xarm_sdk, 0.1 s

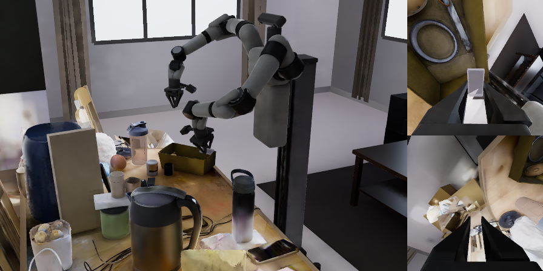R 306 -384 212, 0 1 -100, 66 75 1, 21. L 257 -70 88, -33 -23 -92, -78 -49 40, 30. Camera 913 1703 845, -32 -88 -34, -94 34 0
right.set_servo_cartesian([305.6, -383.9, 211.7, 179.4, -0.2, 138.8])
right.set_gripper_position(202)
left.set_servo_cartesian([256.5, -70.2, 88.2, 156.6, -0.9, -57.3])
left.set_gripper_position(279)

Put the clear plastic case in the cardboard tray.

right.set_servo_cartesian([305.4, -383.7, 211.6, 179.5, -0.3, 138.8])
right.set_gripper_position(199)
left.set_servo_cartesian([268.1, -81.2, 71.7, 157.8, -1.2, -50.8])
left.set_gripper_position(0)
